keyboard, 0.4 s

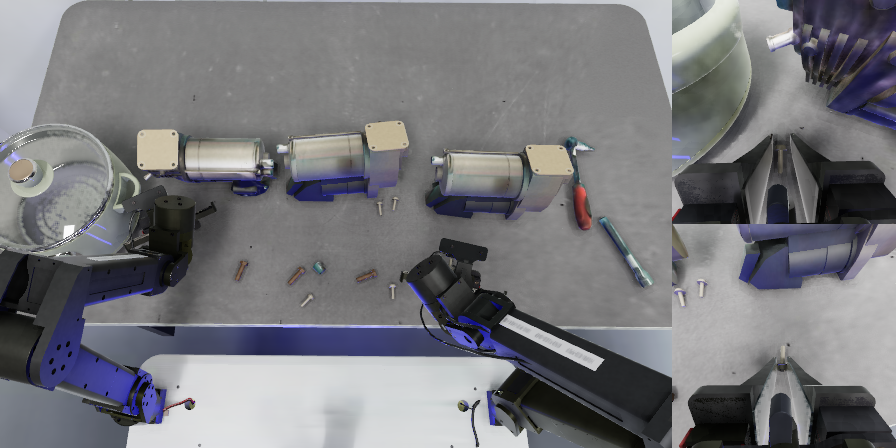R 208 819 221, 17 78 60, 97 -2 -25, 10. L -323 845 344, -34 65 67, 90 1 45, 21. Camera 861, 0 94 35, 100 0 0

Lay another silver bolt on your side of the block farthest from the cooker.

R> d55 f2 w21 q4 x10 L> x1
